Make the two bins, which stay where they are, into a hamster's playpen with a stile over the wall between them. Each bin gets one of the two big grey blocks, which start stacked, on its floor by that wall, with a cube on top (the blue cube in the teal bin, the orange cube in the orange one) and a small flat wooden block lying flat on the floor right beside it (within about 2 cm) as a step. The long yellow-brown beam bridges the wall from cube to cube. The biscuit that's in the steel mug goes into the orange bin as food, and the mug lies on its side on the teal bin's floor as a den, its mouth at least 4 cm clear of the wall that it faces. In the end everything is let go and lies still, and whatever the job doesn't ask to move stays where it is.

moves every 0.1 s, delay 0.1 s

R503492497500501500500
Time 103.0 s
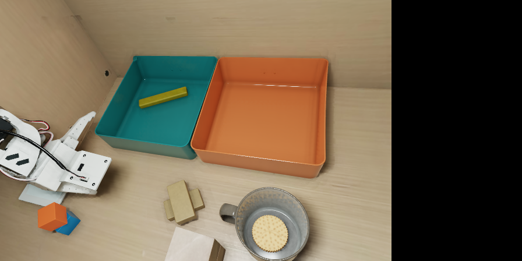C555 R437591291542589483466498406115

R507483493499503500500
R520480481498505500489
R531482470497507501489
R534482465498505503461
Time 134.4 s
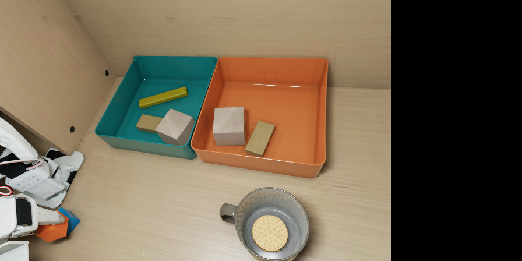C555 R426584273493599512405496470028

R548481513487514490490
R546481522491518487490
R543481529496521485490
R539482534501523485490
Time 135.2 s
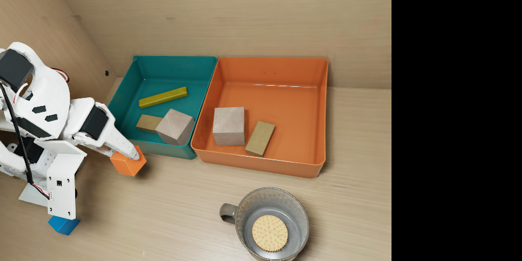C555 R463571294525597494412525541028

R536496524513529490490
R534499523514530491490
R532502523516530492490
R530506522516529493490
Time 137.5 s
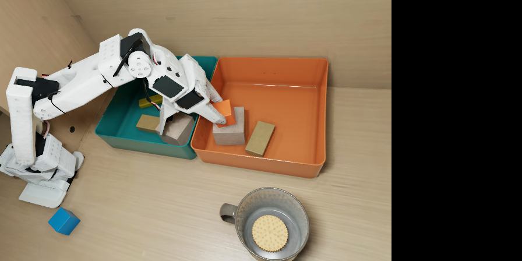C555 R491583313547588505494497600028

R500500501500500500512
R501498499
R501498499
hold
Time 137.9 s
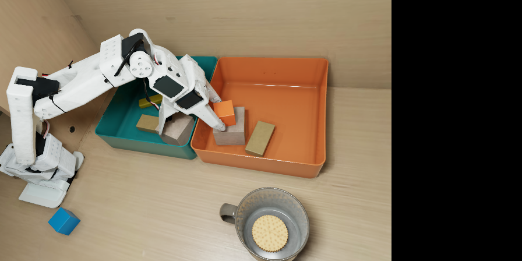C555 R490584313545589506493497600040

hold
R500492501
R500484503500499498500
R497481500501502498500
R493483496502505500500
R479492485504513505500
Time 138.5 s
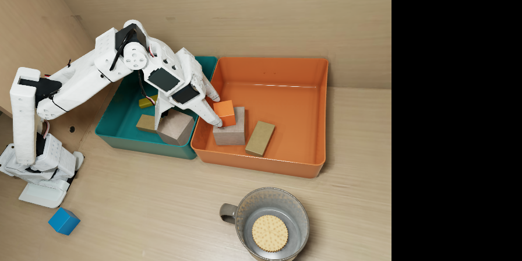C555 R489580313543590505496496600041

R467498474505521508500
R457505466505527513500
R454504466505529514500
R453501469505531514508
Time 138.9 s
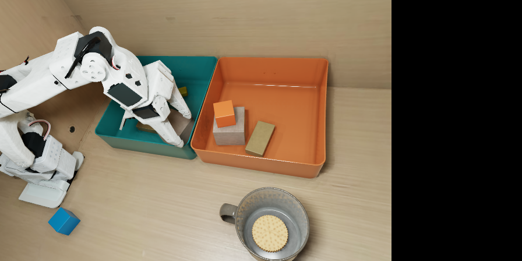C555 R476579303534594499527491596041

R452499471505533515508
R454499474504533514507
R456501476504534512500
R459504477504535510500
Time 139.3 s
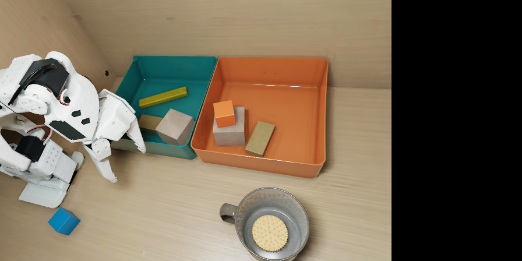C555 R457579292512599495570495571049

R462506477504535509500
R465507478504535508500
R467507479504536507500
R469507481504536506500
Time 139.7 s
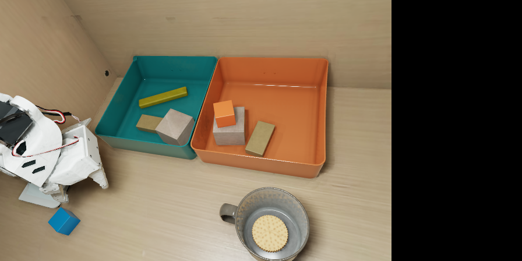C555 R441581282498600498596503527050

R470508482504536505500
R471509484504536505500
R472511486505536504500
R479513492504528504500
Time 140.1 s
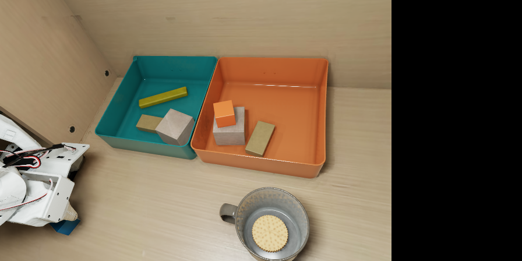C555 R429585275492599508596510475050

R484515497504519503500
R491509499502509502500
R497502500501503500500
hold
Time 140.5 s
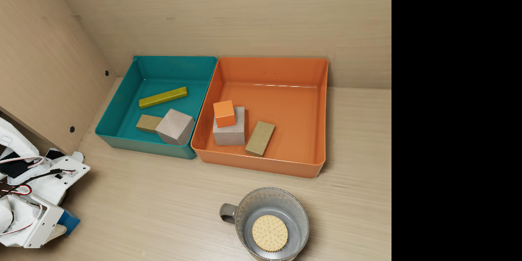C555 R423589274491599514588514454050

hold
R498506503
R497512505
R496514506500499500500
R497514505
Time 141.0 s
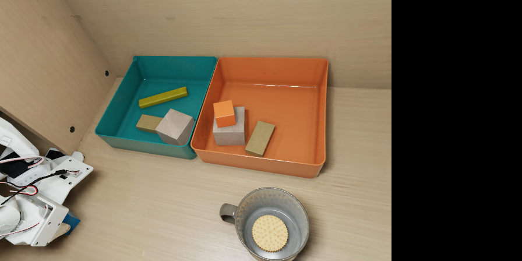C555 R422593276490598515587516454050

R498512503
R499510502
R499505501500499500460
R500501500500499500460
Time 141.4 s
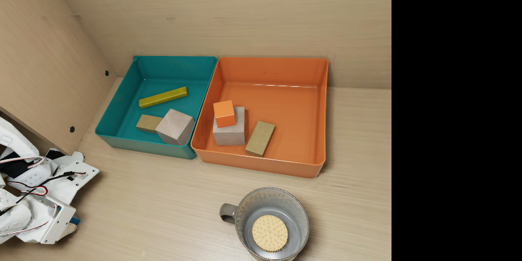C555 R422596276491599513588514454044

R500500500500499500461
R500500500500499500471
R500500500500499500471
R500500500500499500471
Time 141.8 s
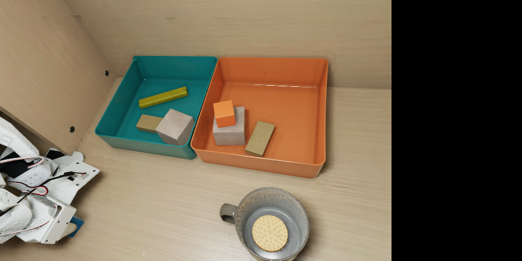C555 R422597276491599514588514454030

R503494495498499499490
R506489491496499498490
R515486487494486495490
R524484483492473493490
R531484488493461494490
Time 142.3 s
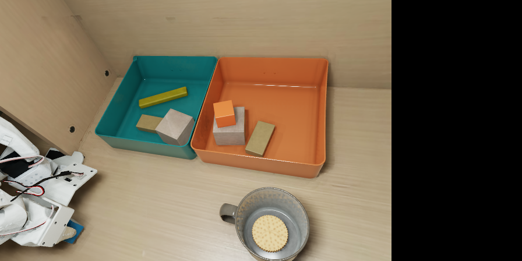C555 R426593273494600507593508464030

R534486493493455495490
R534488499494452496490
R533488502494452496490
R531488506494452497490
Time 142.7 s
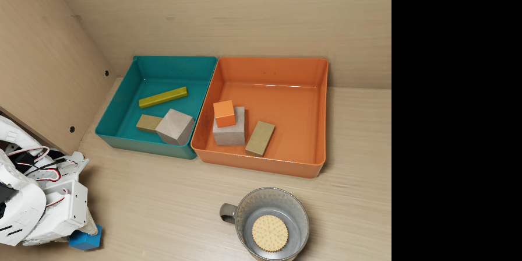C555 R439588270502600496596499528030

R529488510494452498490
R526489514494451498490
R524489516493451498490
R521489518493452499490
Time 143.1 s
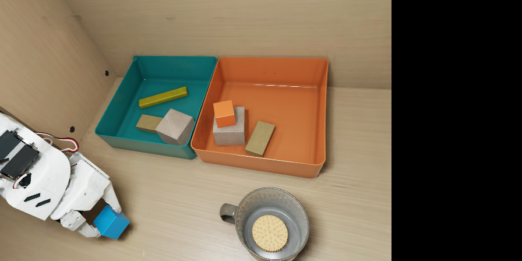C555 R452583275512599491546503589030

R519489520493452499490
R517489523493452500490
R515490524492452500490
R514491525492452500490
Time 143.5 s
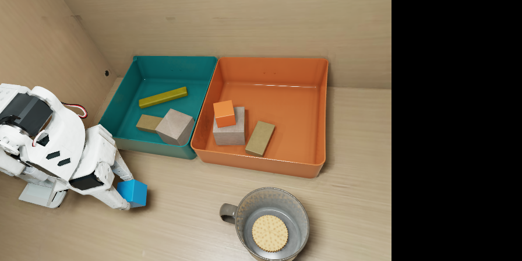C555 R459579283518598492477512597030

R512491526492453500490
R511492527492452500490
R510493527491452501490
R509494527491452501490
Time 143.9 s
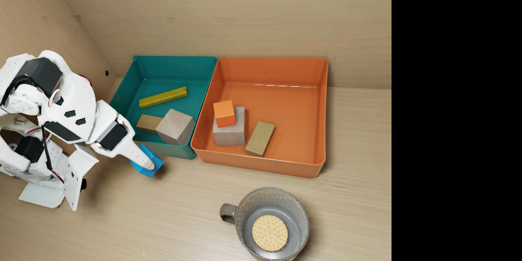C555 R464576294522597495421521557030

R508495528491453501490
R507497528491453502490
R507499528491452503490
R507505527492454503490
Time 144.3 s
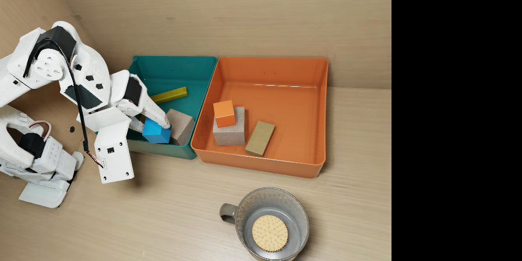C555 R467575304522598498402522498030

R506512527492455503490
R504520519494469504490
R503523511497483503490
R501519505499493502490
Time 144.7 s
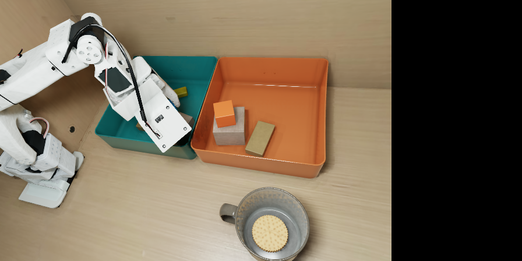C555 R470581313518598500417515446030

R499515502499497502490
R500507501
R499503501
hold
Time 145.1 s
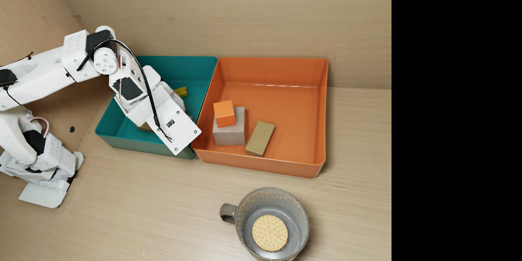C555 R470584313516599500418514445030

hold
R500501501500499500514
R500501501500499500512
R499501501500499500510
hold
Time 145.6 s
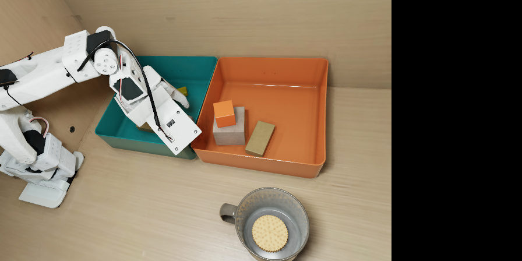C555 R470585314516599500418514445039

hold
hold
hold
R499492499
R497484498
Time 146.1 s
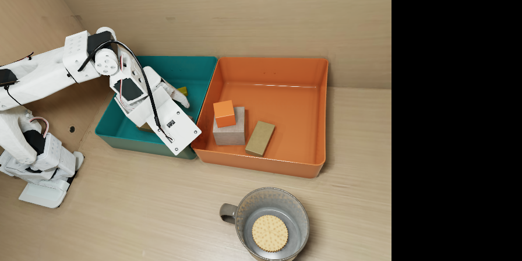C555 R469585314515599500418512444040

R495482501500496499500
R496480505500492497500
R491491515498480498500
R488500524497469498500
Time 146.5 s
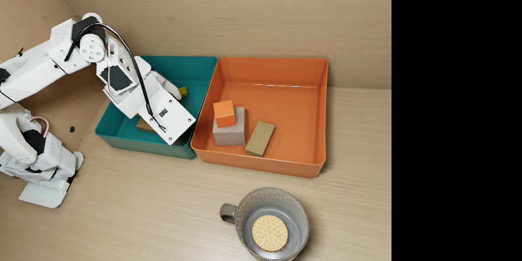C555 R467579315516599501425513435040

R488502528496465499495
R491501529496465499495
R491507529496465499500
R490514529496465499500
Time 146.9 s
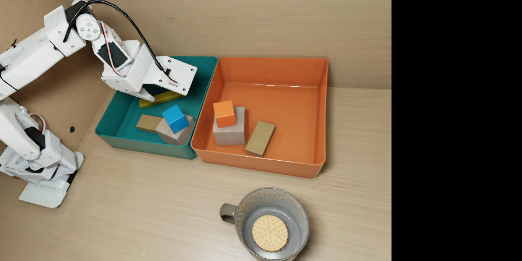C555 R462580328517598505473509404036

R489526526497468498500
R488536522497471498500
R491533512498482500500
R494525505499492500500
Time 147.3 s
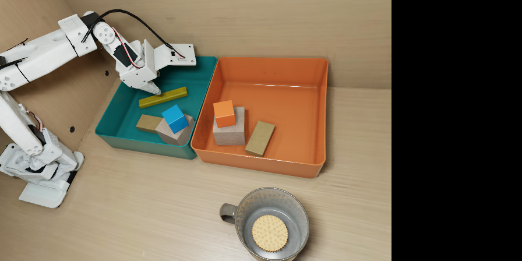C555 R460590337518598510511508401036

R498513501
R498504500
hold
hold
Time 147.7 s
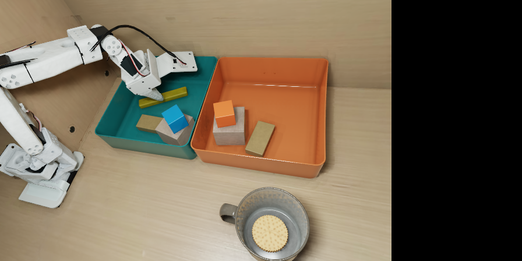C555 R459594338518598510515507401036

R500504500502500498500
R500508501505500495500
R499510500504500495500
R500508500503500497500
R500504500501500499464
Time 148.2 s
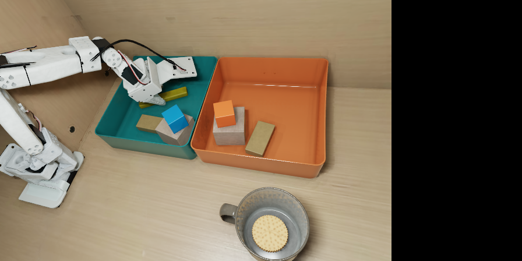C555 R459598338523596514516510402036

R499501499500500500464
R499500500500500500477
R500501500500500500483
R500500499500500500483
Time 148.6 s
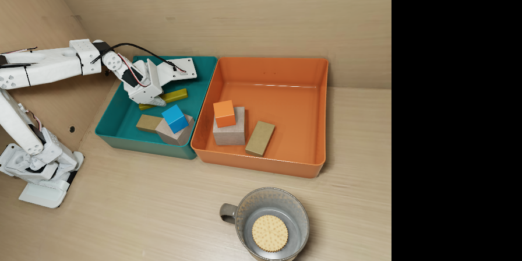C555 R459599338524596515517511402018

R500500500500500500483
R502492498499502502490
R504483496497503504490
R510470490497504503490
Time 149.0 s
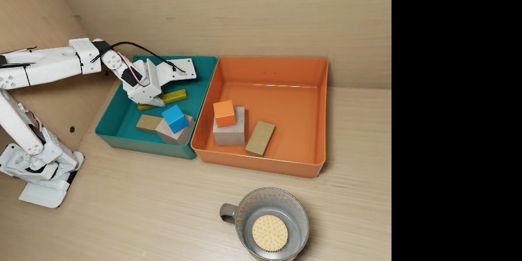C555 R458597337519598511516508402018

R518458486499506499490
R521456481501507496490
R523458480502507493490
R525471474501507494490
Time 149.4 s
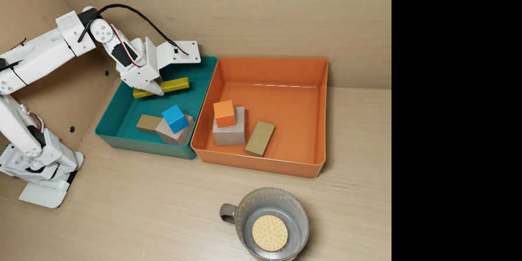C555 R465581331523597509508507401018

R526482471500508494490
R527493467498508496490
R530497465498508496490
R524504472498506498490
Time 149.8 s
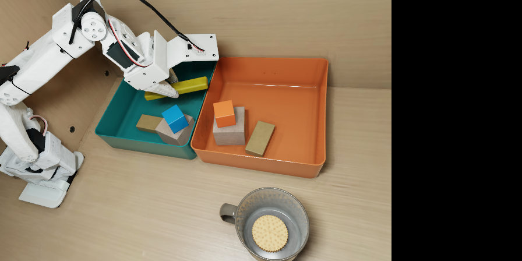C555 R477576318532595505499505400018

R516508482498503500490
R508509492
R503509495
R500506498
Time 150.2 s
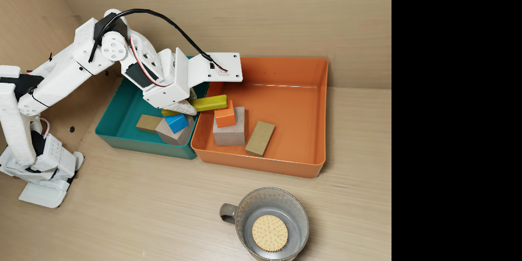C555 R481580314531595503497504400018

R500502498
R500500498
R500500498
R500500498
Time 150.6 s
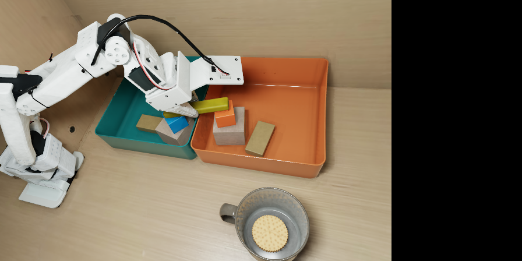C555 R481580314532595503497504400018

R500500498
R501500498
hold
hold
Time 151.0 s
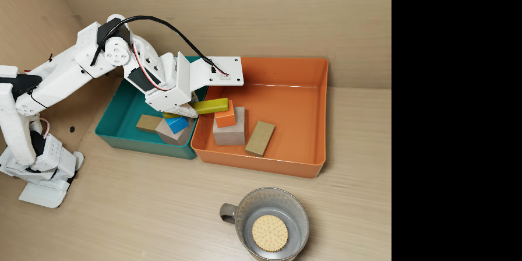C555 R481580314532595502496504400018

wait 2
R500500500500500500514
R500500500500500500513
R500500500500500500511
hold
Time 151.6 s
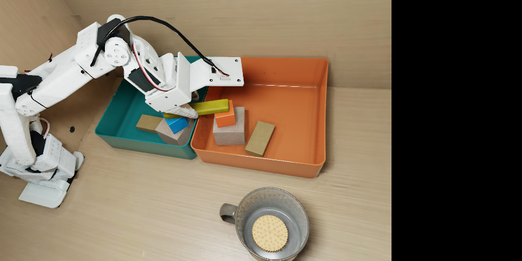C555 R481580314532595502496504400029

hold
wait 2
R500493498500501499500
R500486496500502498500
R501485491501503494500
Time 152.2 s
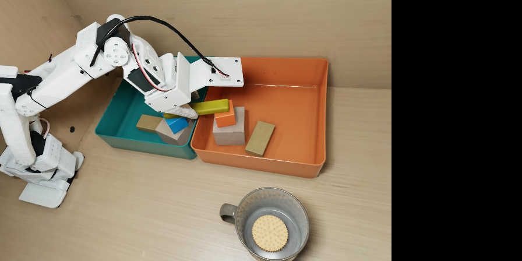C555 R481579313532595502495504400030

R502485487501504489500
R502495473501507482500
R503506461500510476500
R503513453497512472500
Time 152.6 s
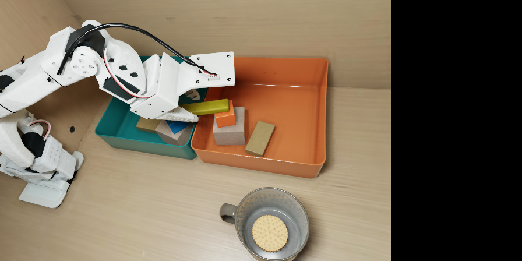C555 R483574306551586500489507401030

R504513450494513468500
R504517452492512470500
R503520457490510474500
R498525468490508479500
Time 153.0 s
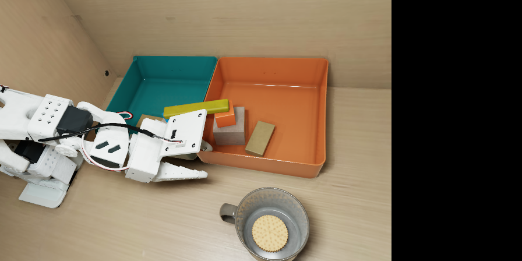C555 R487578284586546480475505403030

R491531475490506484500
R497525484493504491500
R505518490497502496500
R505508496
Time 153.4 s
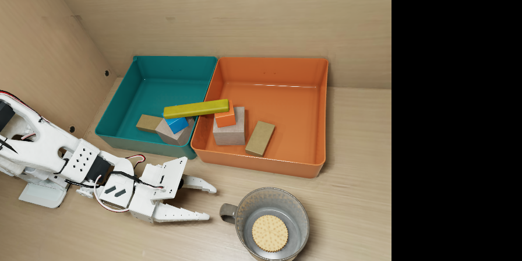C555 R485588277590532471470500405030

R502500498
hold
hold
R507503498500500501500
R514507497
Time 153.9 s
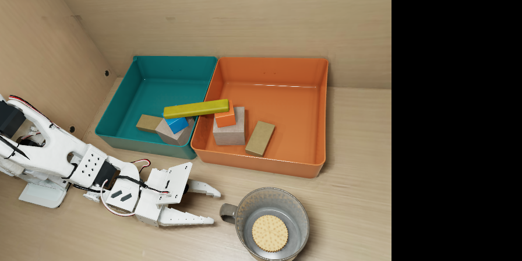C555 R486589276591530471469499405030

R514508497
R511507497
R506503499501500501470
R502502500501500502470
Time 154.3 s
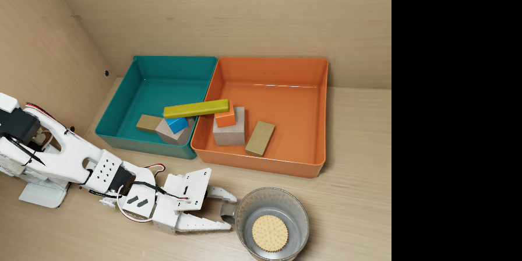C555 R491591274591529471469499405019

R500502501501500502482
R500501501500500501490
R500502501500500501490
R500502501501500501490
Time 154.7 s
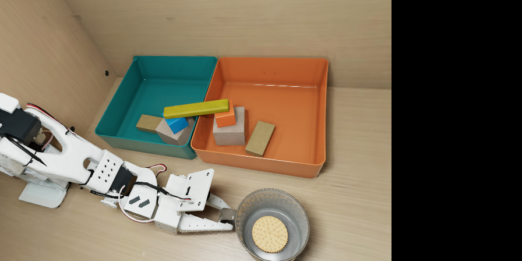C555 R492591274591530471469499405011

R499494501509503502490
R499487500517506503490
R498480499526510503490
R497476499532514503490
R496477498533517503490
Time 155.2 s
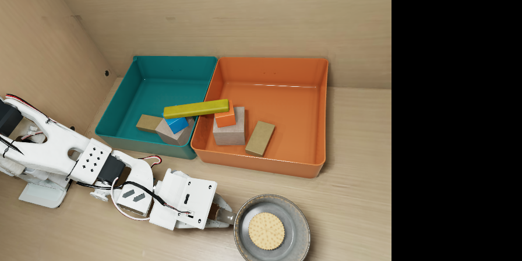C555 R490586275584547472456528415011

R497478498532519503490
R497478498531520502490
R497479498529521501490
R497480498528523501490
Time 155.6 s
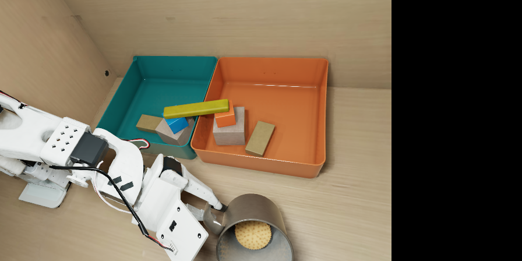C555 R488581275570567475431554452011

R497480498527524500490
R498480498525526499490
R498481498524527499490
R497485499523528499490
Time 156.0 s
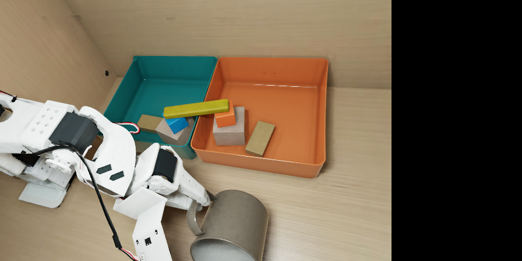C555 R485576275555581479418557505011

R496487499522529499490
R495489499521530499490
R494490499520531499490
R493492501519532499490
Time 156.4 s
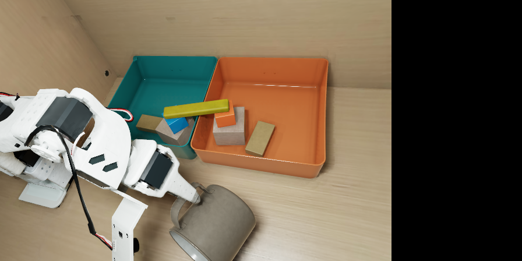C555 R482573275543588483431545556011

R493492501518532498490
R492492502517533497490
R491493502516533496490
R489493503515533495490
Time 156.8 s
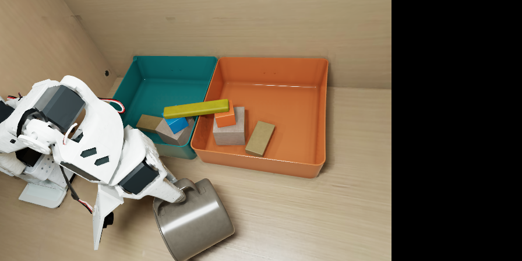C555 R478573276534593486468526591011

R488490504514534494490
R487490504514534493490
R487490504513533492490
R486489506513533491490
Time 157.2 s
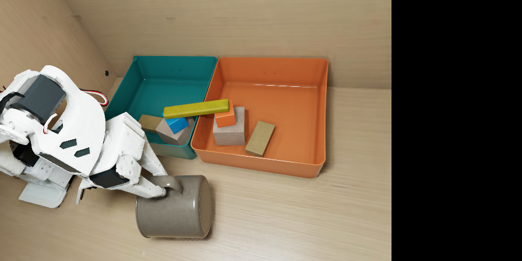C555 R473570277533594486513510599011

R486488507513534490490
R486486509513533489490
R486485512514532488490
R489481521515529484490
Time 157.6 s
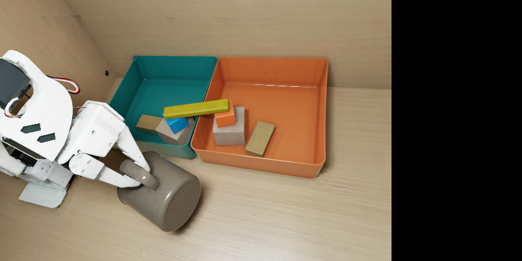C555 R467566280536592485560489579011

R491478528516525481490
R501476540515511480490
R510475548514499480490
R521479551511491483490
